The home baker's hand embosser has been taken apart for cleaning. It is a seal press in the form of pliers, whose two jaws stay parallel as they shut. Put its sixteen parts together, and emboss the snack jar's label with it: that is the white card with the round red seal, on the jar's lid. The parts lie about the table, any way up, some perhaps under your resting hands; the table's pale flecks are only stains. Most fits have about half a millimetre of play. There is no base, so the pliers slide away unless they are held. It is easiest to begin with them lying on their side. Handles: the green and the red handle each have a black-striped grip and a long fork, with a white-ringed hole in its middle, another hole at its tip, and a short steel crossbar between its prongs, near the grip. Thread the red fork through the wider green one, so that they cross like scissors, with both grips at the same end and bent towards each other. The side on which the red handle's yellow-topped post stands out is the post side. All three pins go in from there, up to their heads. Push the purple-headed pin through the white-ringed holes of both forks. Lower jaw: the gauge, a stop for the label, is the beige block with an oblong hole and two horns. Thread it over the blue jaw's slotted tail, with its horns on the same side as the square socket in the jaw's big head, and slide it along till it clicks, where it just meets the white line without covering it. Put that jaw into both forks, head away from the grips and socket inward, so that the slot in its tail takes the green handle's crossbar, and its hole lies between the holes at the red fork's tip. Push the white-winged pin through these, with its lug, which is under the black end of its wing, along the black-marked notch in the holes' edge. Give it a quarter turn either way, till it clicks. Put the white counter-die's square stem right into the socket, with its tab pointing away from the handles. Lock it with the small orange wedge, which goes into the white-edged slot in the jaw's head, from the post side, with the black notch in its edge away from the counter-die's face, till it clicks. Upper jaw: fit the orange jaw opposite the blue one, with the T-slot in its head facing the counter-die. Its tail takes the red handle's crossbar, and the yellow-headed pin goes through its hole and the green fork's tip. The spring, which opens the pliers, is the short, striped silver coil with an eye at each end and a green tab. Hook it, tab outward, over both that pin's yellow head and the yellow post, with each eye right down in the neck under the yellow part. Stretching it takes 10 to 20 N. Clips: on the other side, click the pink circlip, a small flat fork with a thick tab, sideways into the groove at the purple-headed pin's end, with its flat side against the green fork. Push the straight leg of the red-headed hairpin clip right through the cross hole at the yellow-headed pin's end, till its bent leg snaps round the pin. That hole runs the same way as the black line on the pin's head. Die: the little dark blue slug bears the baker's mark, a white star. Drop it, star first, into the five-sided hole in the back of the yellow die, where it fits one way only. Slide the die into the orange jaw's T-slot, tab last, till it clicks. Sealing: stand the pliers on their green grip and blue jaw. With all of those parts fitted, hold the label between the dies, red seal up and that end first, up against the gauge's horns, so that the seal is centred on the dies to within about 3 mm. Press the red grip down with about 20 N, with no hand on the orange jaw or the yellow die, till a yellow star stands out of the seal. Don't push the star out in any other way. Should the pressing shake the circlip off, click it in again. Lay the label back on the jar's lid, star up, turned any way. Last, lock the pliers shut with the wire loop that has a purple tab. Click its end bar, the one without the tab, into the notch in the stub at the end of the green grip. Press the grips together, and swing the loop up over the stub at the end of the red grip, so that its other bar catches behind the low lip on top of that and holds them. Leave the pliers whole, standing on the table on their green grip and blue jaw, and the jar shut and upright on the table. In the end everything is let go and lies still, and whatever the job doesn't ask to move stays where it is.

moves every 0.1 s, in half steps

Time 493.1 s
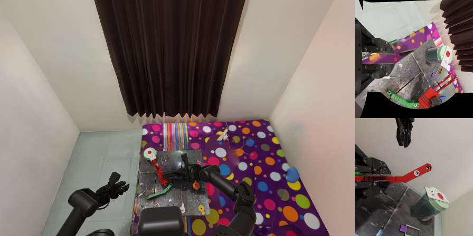C549 R481803380409541510539571559016e588739313 L424797359531577556587500451024e374750253

R521486484463526538490
R521486484463526538490e519538450
R521488486463528536490e519536448
R521486484463528536490
